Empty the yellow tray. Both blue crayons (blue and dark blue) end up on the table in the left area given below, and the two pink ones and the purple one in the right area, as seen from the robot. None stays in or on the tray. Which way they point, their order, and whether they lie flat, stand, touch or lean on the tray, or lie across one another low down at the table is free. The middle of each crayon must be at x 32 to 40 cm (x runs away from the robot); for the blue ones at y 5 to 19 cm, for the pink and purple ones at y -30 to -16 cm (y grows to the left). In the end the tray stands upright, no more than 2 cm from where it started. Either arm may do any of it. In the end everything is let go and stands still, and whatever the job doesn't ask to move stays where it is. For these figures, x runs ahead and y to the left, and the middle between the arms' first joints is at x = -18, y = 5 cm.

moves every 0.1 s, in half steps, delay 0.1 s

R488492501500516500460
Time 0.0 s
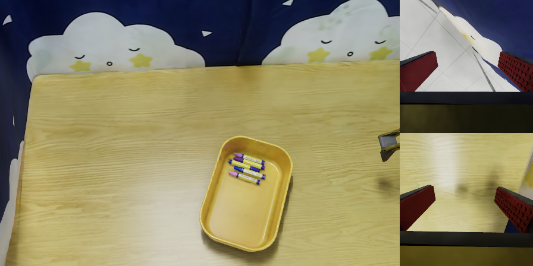C562 R608712347499600497600501504084e620682304 L394664326502600495576495435085e358636304

R476488499500530500460
R468484498500534500460
R468484498500534500471
R468484500500534500490
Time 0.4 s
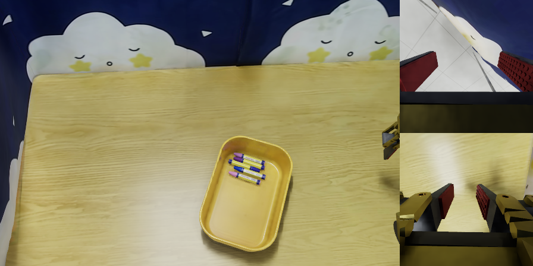C562 R603709348498600499598502481031e614681306 L394664326502600495576495435085e358636304

R470484500500534500500e469492510
R470484498500532500500e473490511
R470484498500532500500
R470484500500534500500
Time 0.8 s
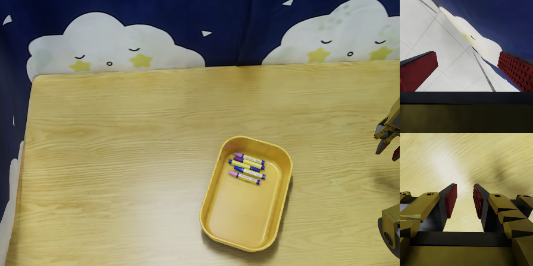C562 R596705348497600500589502455025e606679308 L394664326502600495576495435085e358636304

R470484500500534500500
R468484498500534498500
R468484498500534498500
R470482500500532500500e515486515
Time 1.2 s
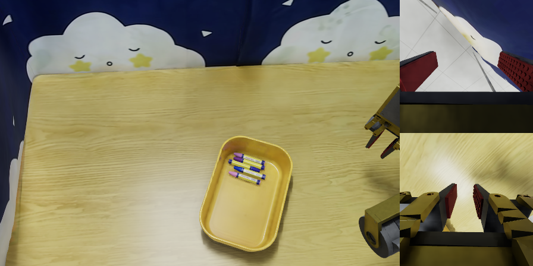C562 R590701348497600502573503432025e598677310 L394664326502600495576495435085e358636304

R476484501500532500500
R476484501500534498500
R472484501500534498500
R472484501500532498500
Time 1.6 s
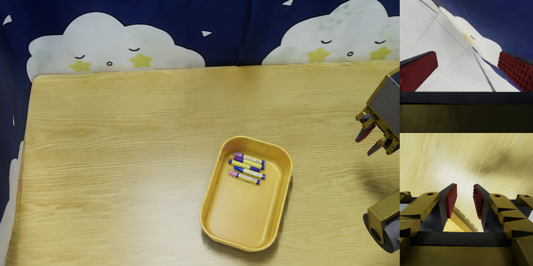C562 R583696348497600503551504414025e598674312 L394664326502600495576495435085e358636304

R472484501500532498500
R472484501500532500500
R472484499500534500500
R472484499500534498500e495480514
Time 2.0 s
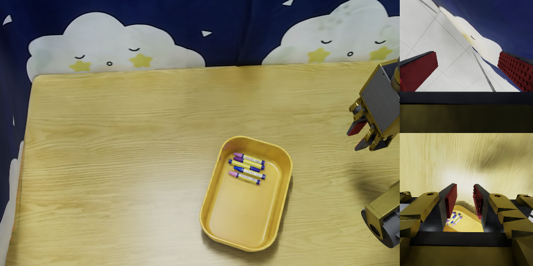C562 R577692349498600505526505404025e596670315 L394664326502600495576495435085e358636304

R472484501500532498500
R472484501500532498500
R470484500500534500500e487480511
R472484501500534500500e489480511
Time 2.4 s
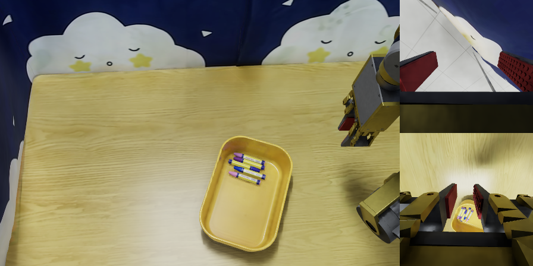C562 R570688349499600505499505400025e592666317 L394664326502600495576495435085e358636304

R474484501500534498500
R472484499500532498500
R470484498500534498500
R484492499500518498500
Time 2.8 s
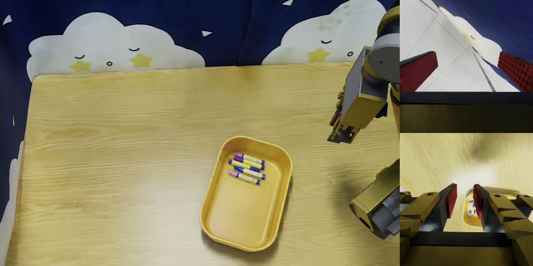C562 R563684349500600506468506405025e588662318 L394664326502600495576495435085e358636304

hold
R502504500
R504504500
R504504498
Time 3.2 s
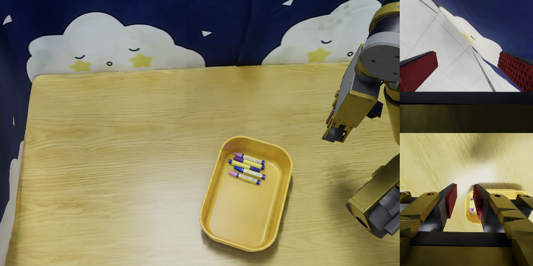C562 R562683349500600506467506406025e586661319 L394664326502600495576495435085e358636304

hold
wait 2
R488506503e500500500
R453524512e500500502
R417548516e502500502
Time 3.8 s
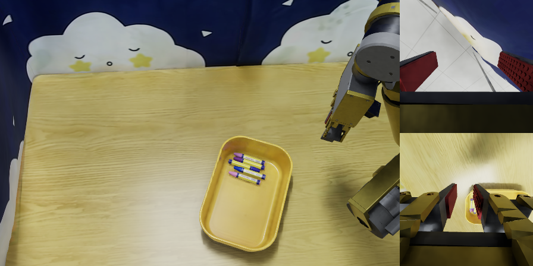C562 R560684350501600507468506406025e587661319 L394664326502600495576495435085e358636304

R401568513e502502502
R406578505e502502500
R424574496e502504500
R454552494e500504500
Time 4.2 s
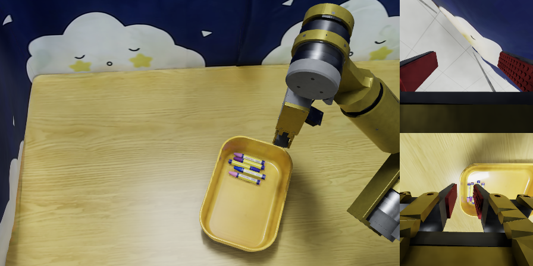C562 R540698352501600507468507406025e587661319 L394664326502600495576495435085e358636304

R484522497e500502500
R498504500
hold
hold
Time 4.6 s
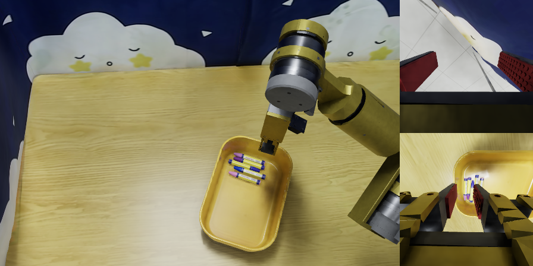C562 R536703352501600507468507406025e586663318 L394664326502600495576495435085e358636304

hold
R496514496e496510494
R487546485502502498500e487536475
R475580473506502496500e476562455
R462596458506498496500e469574436
R458590450506498496500e467572430
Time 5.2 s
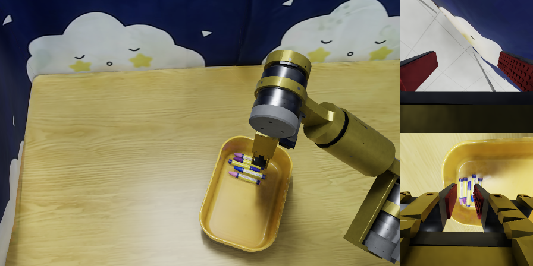C562 R531717347504599510467511406025e583671311 L394664326502600495576495435085e358636304

R462570452506498498500e471560434
R474544465504498500500e484538455
R489518483e495516482
R498504496
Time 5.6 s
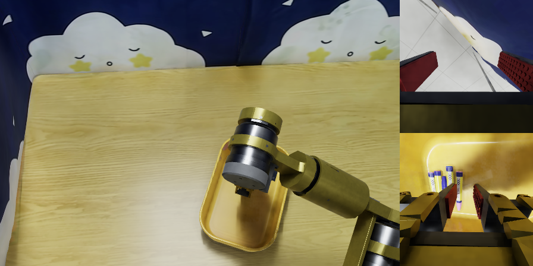C562 R526728340505599513468514406025e579681302 L394664326502600495576495435085e358636304

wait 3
R500502502
hold
R500504502
R500504502
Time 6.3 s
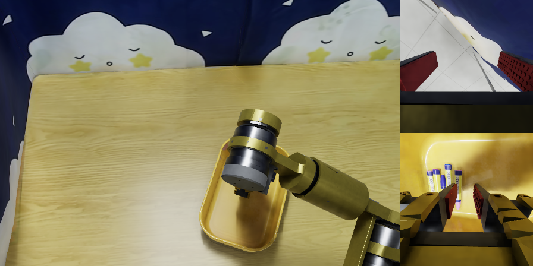C562 R526728340504599513468514406025e579681301 L394664326502600495576495435085e358636304

R500504502e515494513
R500504502e517494515
R504504504
R502504502
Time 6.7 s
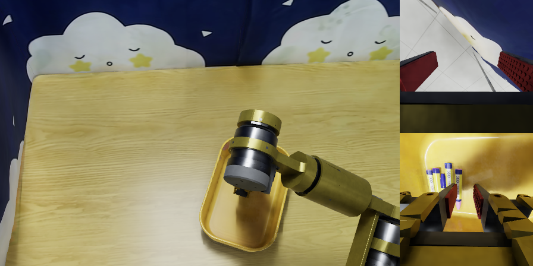C562 R526728341504599514468514406025e581680303 L394664326502600495576495435085e358636304

R500504500
R500506500
R500506502
R500504502
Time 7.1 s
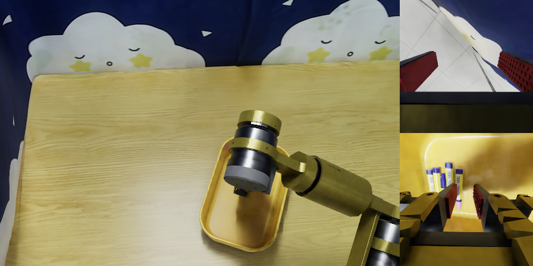C562 R526729341504599514468514406025e581680303 L394664326502600495576495435085e358636304

R500504500
R500506500e510498506
R502506500e512498507
R502504502
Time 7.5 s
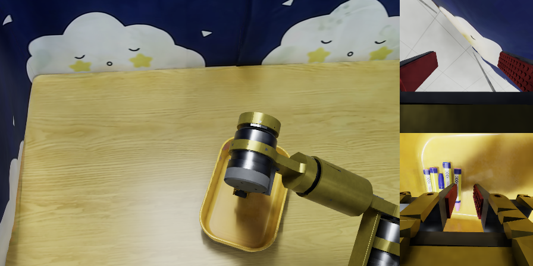C562 R526730341504599514468514406025e582680303 L394664326502600495576495435085e358636304

hold
R500500500
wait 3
R502502500
R502504498
R504504496
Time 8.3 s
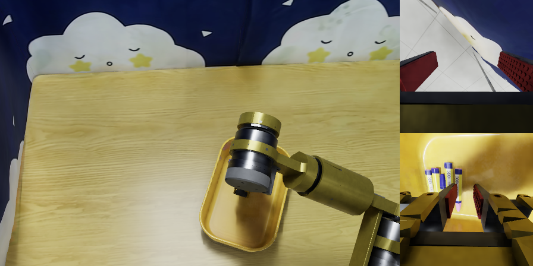C562 R526730342504599514468515406025e583680304 L394664326502600495576495435085e358636304

R506502494
R509500488
R509500484
R504500490
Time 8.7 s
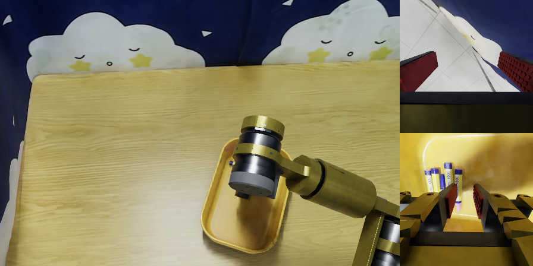C562 R527730340503599514468515406025e583681303 L394664326502600495576495435085e358636304

R504502490
R507502488
R504500490
R504500490
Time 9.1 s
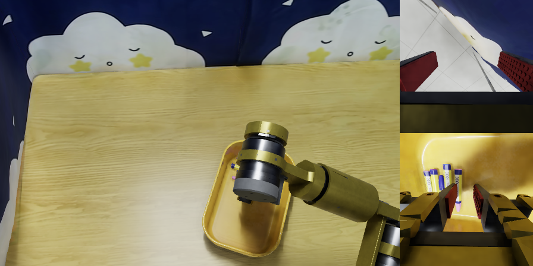C562 R528730338503599514468515406025e584682302 L394664326502600495576495435085e358636304

R504500490
R504502492
R502496498496502498500
R500492500492502496500
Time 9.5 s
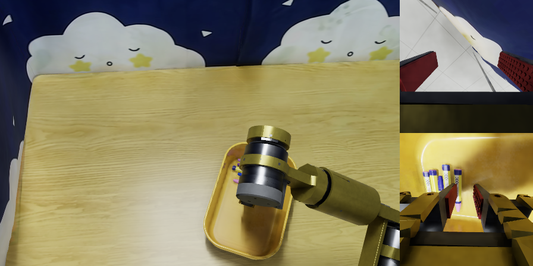C562 R529730336504599513468514406025e583682302 L394664326502600495576495435085e358636304

R500490506486504491500
R501490510481504489500
R501488512481504487500
R501488512481506487500
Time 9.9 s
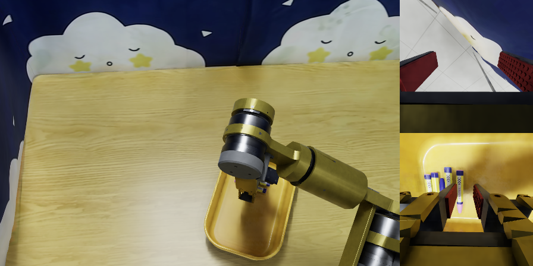C562 R529729337513599500466504406025e578676306 L394664326502600495576495435085e358636304

R500492508488504493500e491462528
R500496504e507486514
hold
hold
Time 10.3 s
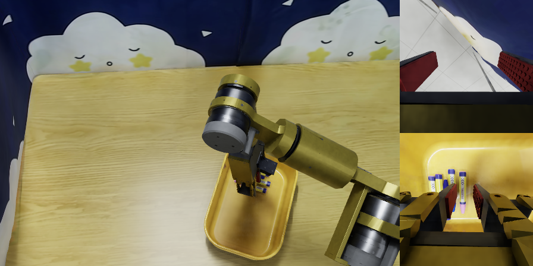C562 R530728338516598494464500407025e576670309 L394664326502600495576495435085e358636304

hold
R500500502500498500494
R502502506502498502494
R502502504
R502502500e511490513
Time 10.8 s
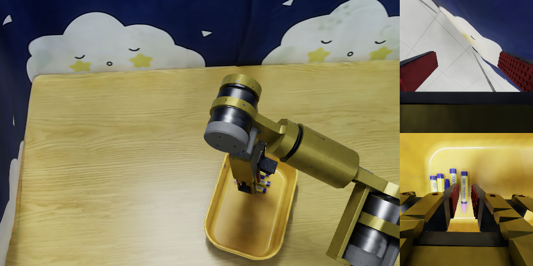C562 R530728339515599495465501406019e577670310 L394664326502600495576495435085e358636304

R500504500e511488515
R502504504
R500504502
R500504500
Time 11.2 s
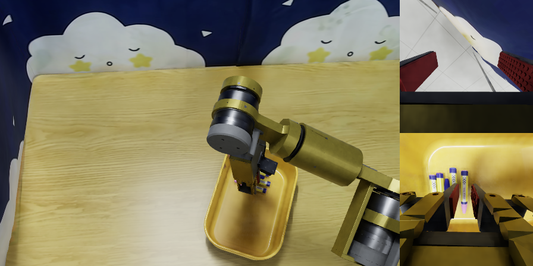C562 R530729339515599495465501406019e578669311 L394664326502600495576495435085e358636304

R500504500
R500506500e506494508
Re508492508
R502502502
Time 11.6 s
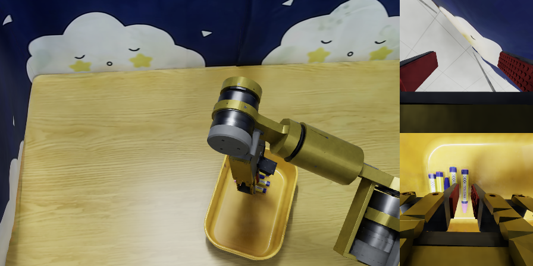C562 R529729339515599496465501406019e579669312 L394664326502600495576495435085e358636304

R500504502
R500506500
R500500500
R500500500
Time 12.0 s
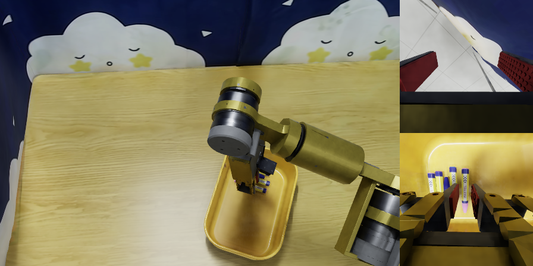C562 R529729339515599496465501406019e579669312 L394664326502600495576495435085e358636304

hold
hold
hold
hold
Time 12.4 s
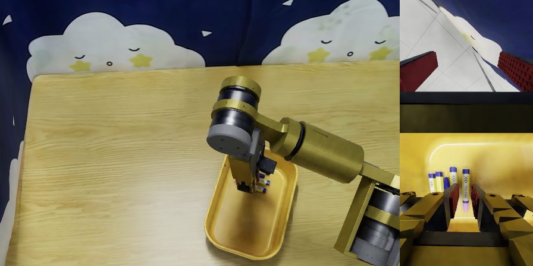C562 R529729339515599496465501406019e579668312 L394664326502600495576495435085e358636304

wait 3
R500498500
R498496498
R498496496
R498498496
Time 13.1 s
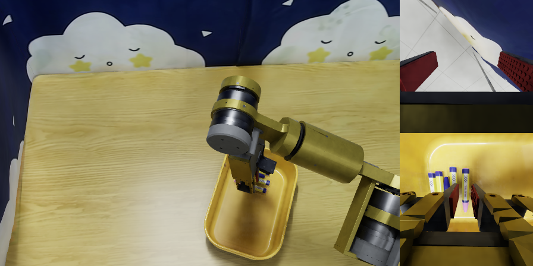C562 R529729339515599496465501406019e579668312 L394664326502600495576495435085e358636304

R498500496
R498502496
R498502496
hold
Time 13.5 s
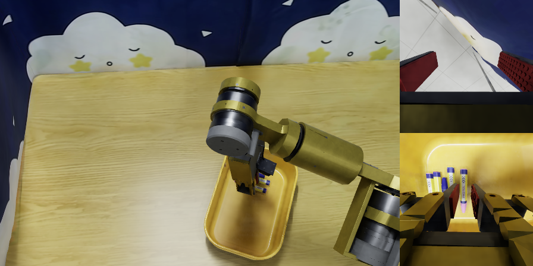C562 R529729338515599495465501406019e579669312 L394664326502600495576495435085e358636304

hold
R500502500
R500504500
R500504500
R500504500
R500504500
R498502496
R498500496
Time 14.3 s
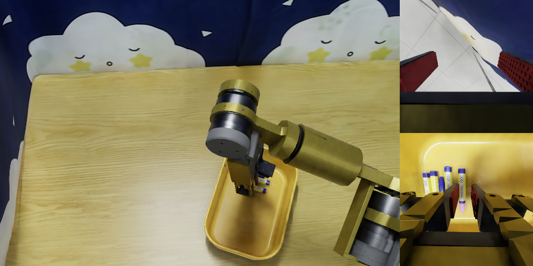C562 R529730338515599495465501406019e579669312 L394664326502600495576495435085e358636304

R498500496
R498500496
R498500496
R498500496
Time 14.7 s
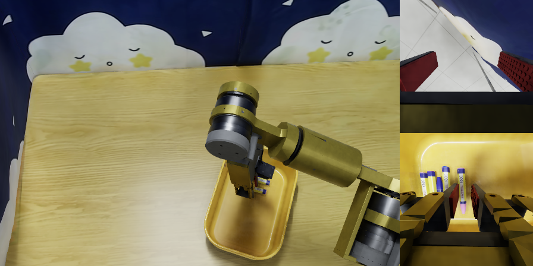C562 R528730337515599495465501406019e579669311 L394664326502600495576495435085e358636304

R500502500
hold
R502500504
R502500504
R502502502
R500504502
R500504502
R500504500
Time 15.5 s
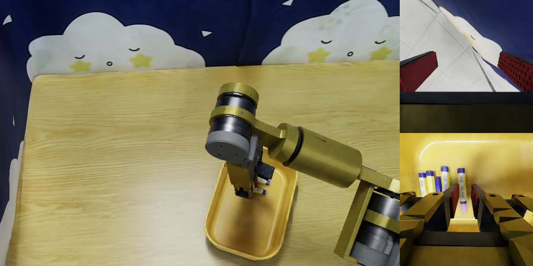C562 R528731337515599495465501406019e579670311 L394664326502600495576495435085e358636304

R500504500
R500504500
R502504500
R500504500
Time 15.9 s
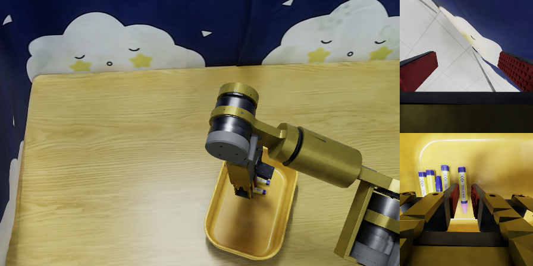C562 R528731337515599495465501406019e579670311 L394664326502600495576495435085e358636304

R500504500
hold
R500504502
R500504502
R500500500
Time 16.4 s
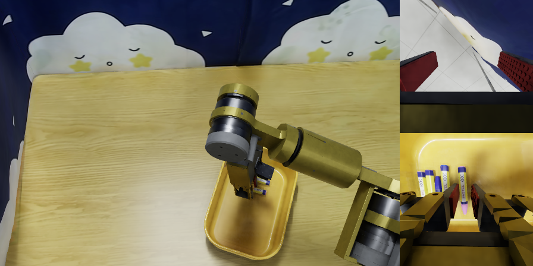C562 R528731337515599495465501406019e579670311 L394664326502600495576495435085e358636304

hold
R500500500
R500498500
R502496500
hold
R500500500
R498502502
R498500506
R496500508
R494500508
R496500506
